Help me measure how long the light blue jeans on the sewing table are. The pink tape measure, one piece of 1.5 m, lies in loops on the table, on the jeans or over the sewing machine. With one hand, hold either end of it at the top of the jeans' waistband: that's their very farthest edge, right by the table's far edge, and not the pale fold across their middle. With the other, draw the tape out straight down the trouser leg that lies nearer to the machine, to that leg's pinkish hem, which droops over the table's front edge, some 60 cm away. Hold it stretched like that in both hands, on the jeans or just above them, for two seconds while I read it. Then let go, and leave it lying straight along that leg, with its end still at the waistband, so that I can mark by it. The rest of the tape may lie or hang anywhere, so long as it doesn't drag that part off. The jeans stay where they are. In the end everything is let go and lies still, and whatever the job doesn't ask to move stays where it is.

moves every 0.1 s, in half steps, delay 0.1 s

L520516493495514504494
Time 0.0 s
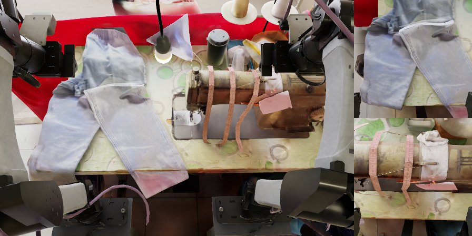C562 R566621346497590543600502503089 L434619344500588548600499500089

L541530483492530507494
L556544475489542512491
L561542473491548514494
L560538474492548515491
L557538477495548515494
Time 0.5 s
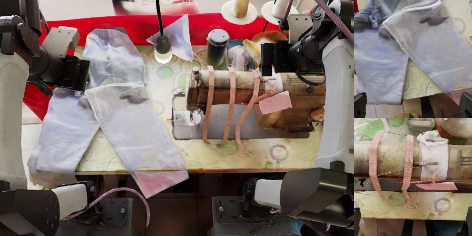C562 R566621346497590543600502503089 L445627340507592539597503477077

L556540475495548515491
L554540477495548515493
L555538481495548515490
L556540483495548515494
L555540481495548512491
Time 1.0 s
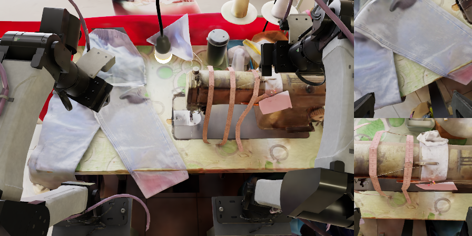C562 R566621346497590543600502503089 L456635335510595530586507449064

L555542481493548514494
L554544482493546514491
L556546483493548514493
L555548484491546514490
L556548485491546514494
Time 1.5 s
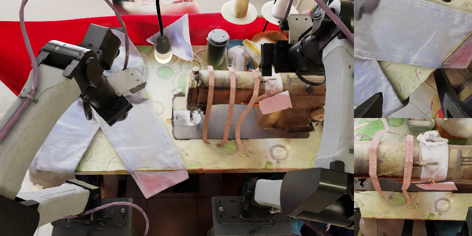C562 R566621346497590543600502503089 L469645329510598518562508422048

L559548486492546512491
L561548484492548512494
L561548484492548512491
L560548487491548514493
L560548487489548512490
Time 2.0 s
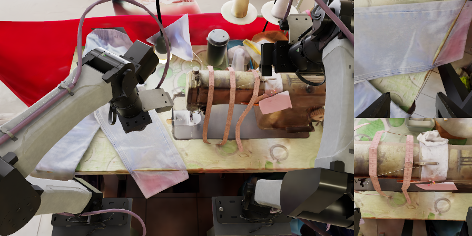C562 R566621346497590543600502503089 L482654325506599508533505406035

L560548487489548512494
L565544489491548511492
L567540492492548509494
L572536498498550507500
L574536499502550506500
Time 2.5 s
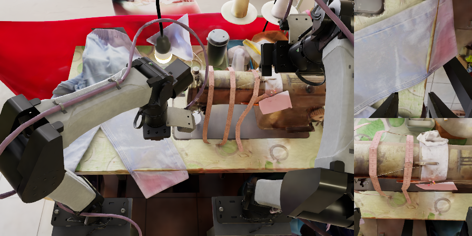C562 R566621346497590543600502503089 L494665322498600498502498400024

L575536501505552506500
L576536502507552505500
L577536507507552505500
L577536510507552505500
L580538510507552505500
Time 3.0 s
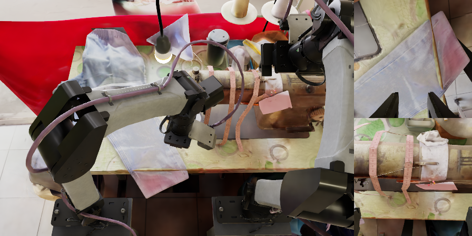C562 R566621346497590543600502503089 L507673321494600501473499404024

L580538510505554506500
L580538510505554506500
L581538511505554506500
L579540511505554509500
L577540510505554509500
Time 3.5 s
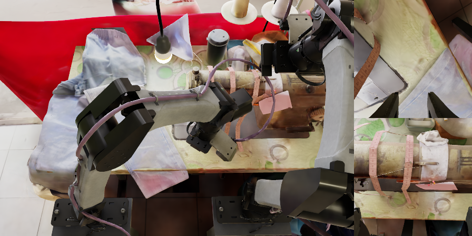C562 R566621346497590543600502503089 L526682323493600507441501419024

L576540511504556510500
L574538512504556510500
L574538518504552510500
L571538518505550512500
L562536520505544512500
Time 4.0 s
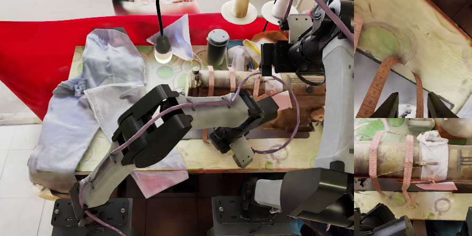C562 R566621346497590543600502503089 L542689327494599512420502440024

L550532518503538513500
L537526515502532511500
L517518507499522511500
L510516505499518511500
L510516502499516511500
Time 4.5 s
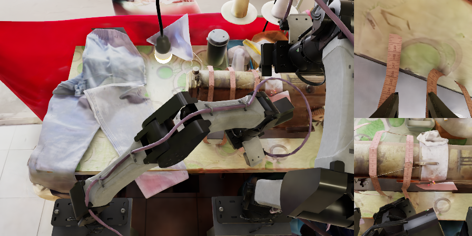C562 R566621346497590543600502503089 L553693332495598517410503457024

L513518502499516511500
L508520501499514511500
L503520497499514511500
L503518497498512510500
L503518497498512510500
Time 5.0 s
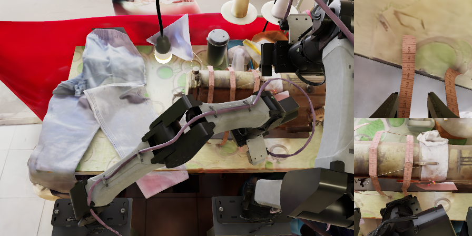C562 R566621346497590543600502503089 L557694334495598519407503463024

L507518499498510510500
L500518497498508510500
L495516494498506510500
L488514489498506510500
L488514489497504508500
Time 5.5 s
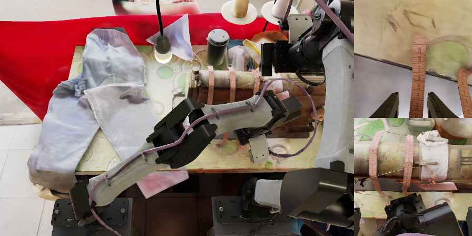C562 R566621346497590543600502503089 L560695335495598520406502466024

L491514489497504508500
L491514489497504508500
L492514491497502508500
L495510494
L497502497
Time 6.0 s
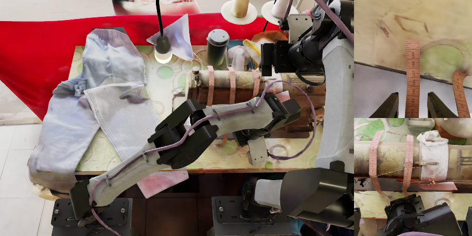C562 R566621346497590543600502503089 L559697334492598519405498468024

L498496501
L501496502
L503494503
L501496502
hold
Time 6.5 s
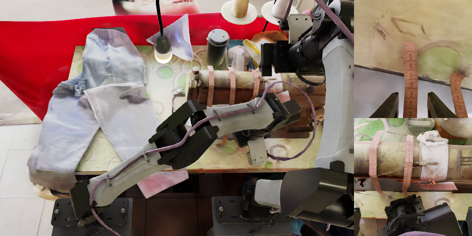C562 R566621346497590543600502503089 L558697334492598518405498468024

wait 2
L502516499
L505530496
L505540493
L503544492
L501546492
L500542494
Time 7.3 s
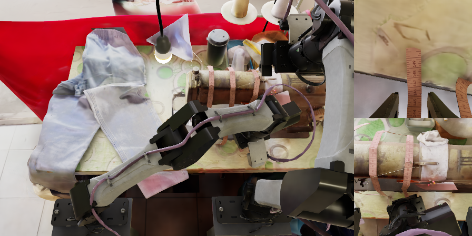C562 R566621346497590543600502503089 L559700333492598519405499469024

L497538497
L497534497
L496532498
L497534500
L497532500
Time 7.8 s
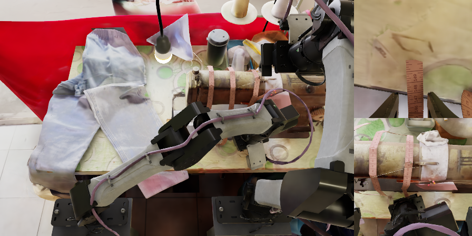C562 R566621346497590543600502503089 L560704333493598519405499469024

L494528500498498501491
L494522500498498501491
L494518500500500500495
L496516498
L496514498
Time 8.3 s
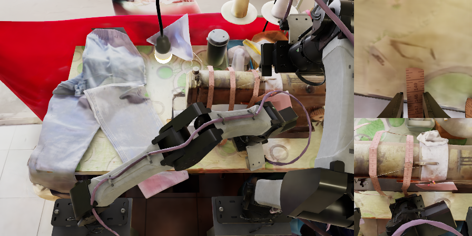C562 R566621346497590543600502503089 L559707333492598519405498469016

hold
L501500502500498500493
L500500500500500500493
hold
hold
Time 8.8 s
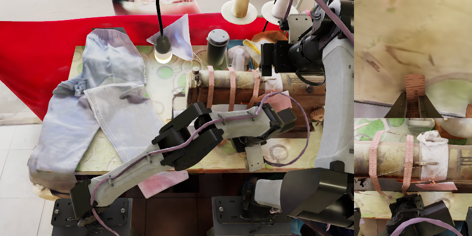C562 R566621346497590543600502503089 L559707333493598519405499469008

hold
hold
L499500498500500500492
L500500500500500500492
hold
hold
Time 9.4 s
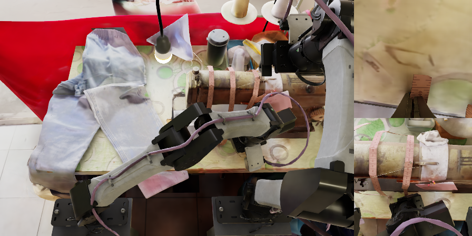C562 R566621346497590543600502503089 L559707333493598519405499469001

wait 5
L494476490496496498499
L490452479493494498499
L481426472489492496499
L475402466488492495499
L461380468488488486499
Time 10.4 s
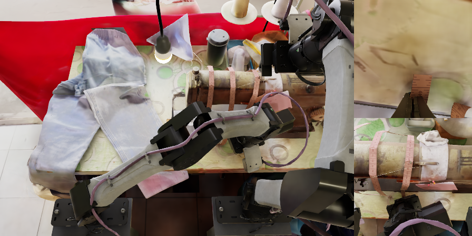C562 R566621346497590543600502503089 L555704330489598515406495467001

L449372472491482481499
L431372475493478480499
L429378485495474476499
L423386493496472474499
L420388493496470474499
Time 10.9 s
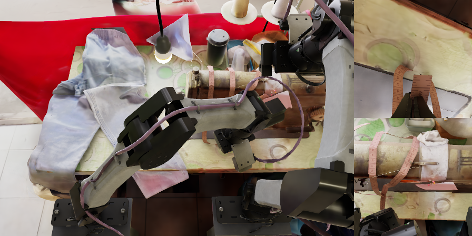C562 R566621346497590543600502503089 L539683324494599510410499457001

L424390492496472474499
L424390489496474474499
L426394488495474476499
L422398486493474480499
L426402485494472478499
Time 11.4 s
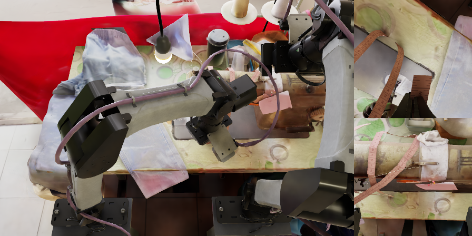C562 R566621346497590543600502503089 L523663323505599510419510442001

L427406484495468476499
L432408483496464471499
L436408484499462469499
L443410486502460466499
L445412489501460465499
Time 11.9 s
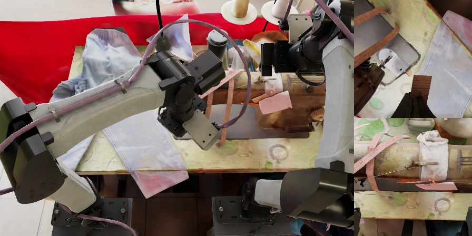C562 R566621346497590543600502503089 L509645322518597515435523427001

L450412491503460463499
L454414493503460463499
L457414493503460463499
L458414494503460463499
L459410496504458462499
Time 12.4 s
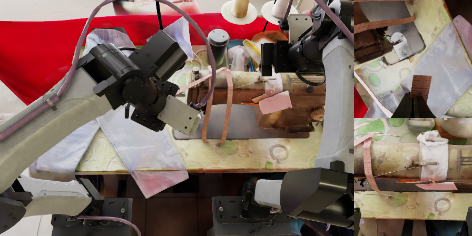C562 R566621346497590543600502503089 L498631321531592525461536415001

L460402497507460459499
L460400497509460458499
L459402499509460458499
L458408497509460458499
L456410498509460458499
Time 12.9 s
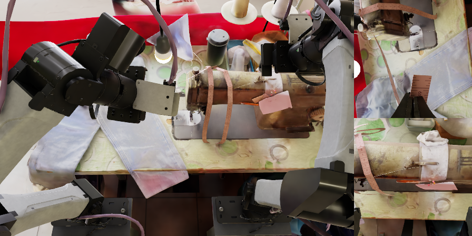C562 R566621346497590543600502503089 L489617322540584538490545411001

L455414497509462458499
L453414498511462458499
L452418497513460463499
L451420495514460467499
L448424495515458471499
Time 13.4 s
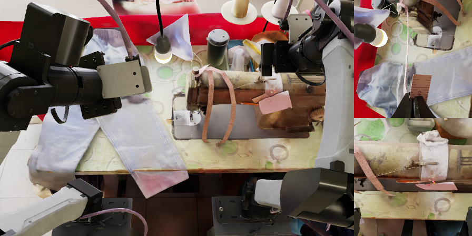C562 R566621346497590543600502503089 L477603322542572555526548416001

L445428498515456474499
L438432499516454476499
L432434501516450478499
L428438499517450477499
L431442499517452480499
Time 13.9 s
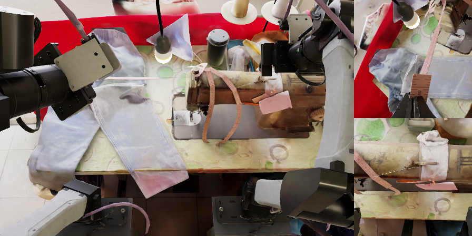C562 R566621346497590543600502503089 L464593321530564571556548433001

L431446497518454479499
L439444494518460479499
L465452493518476484499
L478454493519484486499
L482456494519486489499
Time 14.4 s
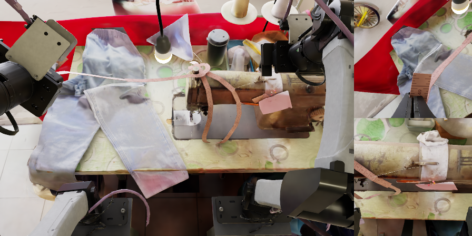C562 R566621346497590543600502503089 L451588322513559580578544455001

L472454495519482489499
L489458496519492494499
L494462500516496497499
L497468503513498497499
L491466502514496498499
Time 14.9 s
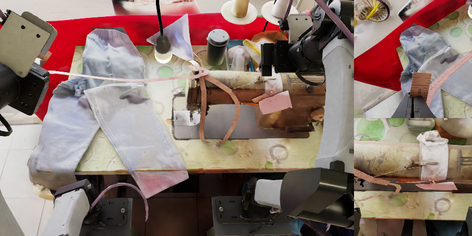C562 R566621346497590543600502503089 L445585321504556583586541468001

L489466502514494498499
L493468501514496498499
L496466501516498500499
L496468501514498501499
L498470501514500501499
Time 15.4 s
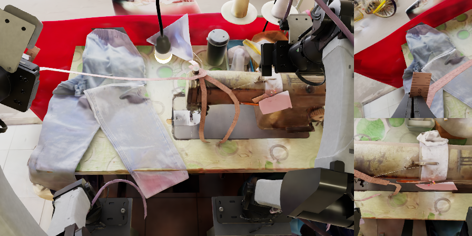C562 R566621346497590543600502503089 L441584321499555584589538476001

L503472503513502502499
L505474503511504504499
L507474502512506505499
L507474502512504505499
L508476501512504505499
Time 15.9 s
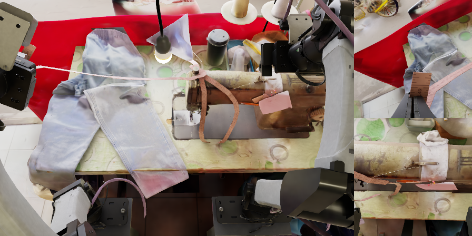C562 R566621346497590543600502503089 L441583321499554584590537477001

L506476500512504505499
L503478500510502505499
L503484500508502503499
L501492502
hold
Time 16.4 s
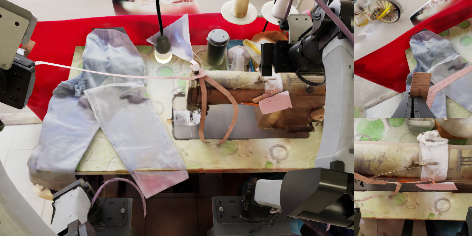C562 R566621346497590543600502503089 L442580321499550587589541478001

hold
L497506503
L497508503
L497506500
L497506500
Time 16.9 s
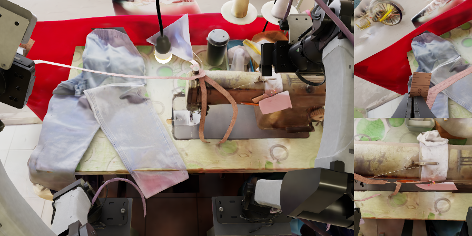C562 R566621346497590543600502503089 L441580321499549587588541478001

L497504500
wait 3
L494502500500496500499
L489500499500494500499
L483498499502490499499
L479494497503490500499
L483494499504492499499
L486494499504492499499
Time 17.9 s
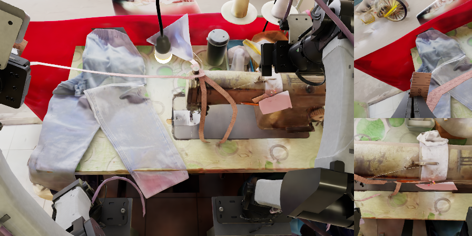C562 R566621346497590543600502503089 L437580321492549587590541485001

L494496500
L492496499503496500499
L487494498503494500499
L486494499504492502499
L486494499506492500499
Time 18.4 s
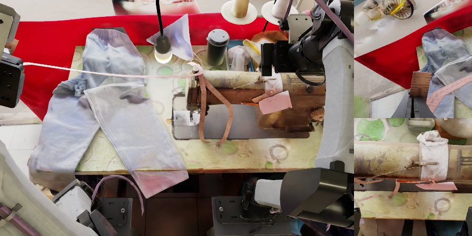C562 R566621346497590543600502503089 L435579320489548587591541490001

L484492500506492500499
L483490499506490500499
L489488499507494502500
L489488499507494502500
L486488499507492502500
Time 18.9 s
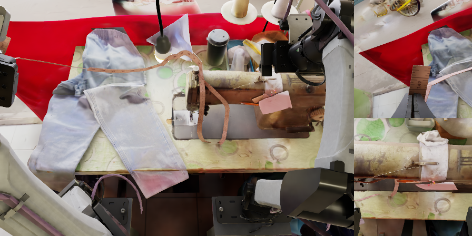C562 R566621346497590543600502503089 L431579320483547587592540497001

L486488499507494502500
L486488499507492502500
L484488500507492502500
L486488502505492503500
L486488499505492503500
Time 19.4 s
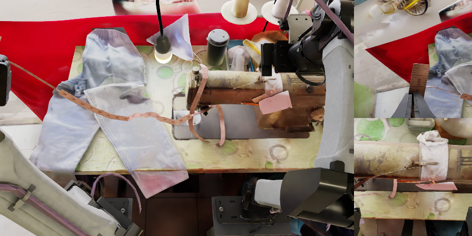C562 R566621346497590543600502503089 L428579320478545587592540502000

L485490498507490502500
L480492496506488500500
L482490497506488500500
L485486498507490502500
L483486499508488501500
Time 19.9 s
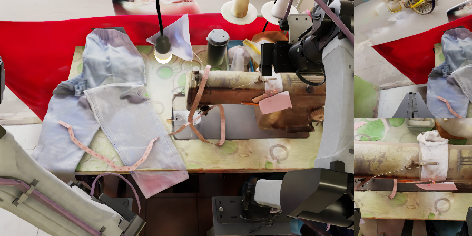C562 R566621346497590543600502503089 L425578319473544586591540508000

L479488497508486501500
L483490496506488500500
L482488494507486502500
L482488494505486503500
L476488494505484503500
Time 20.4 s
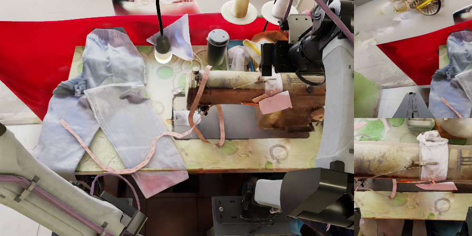C562 R566621346497590543600502503089 L423577319469542586591539514000

L475488493505484503500
L473488494506484500500
L473488494506484500500
L479488494504486502500
L476490494504486502500
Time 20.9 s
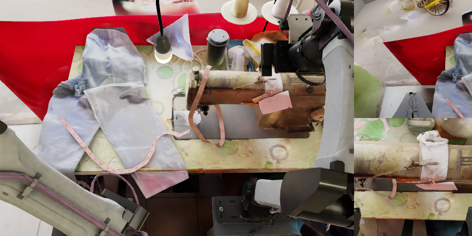C562 R566621346497590543600502503089 L419576319464540584590539520000

L475492495504484502500
L472492495506482500500
L472490495506482500500
L473486494507482502500
L473486494507484502500
